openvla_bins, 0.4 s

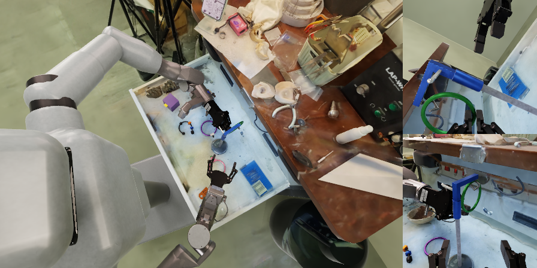R 82 101 749, 34 -85 41, 94 33 -8, 70. L 108 -12 799, 57 80 -21, -40 49 77, 6. Camera 924, 0 -25 -97

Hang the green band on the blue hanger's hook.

128 128 128 128 128 128 255 130 133 132 128 128 128 0
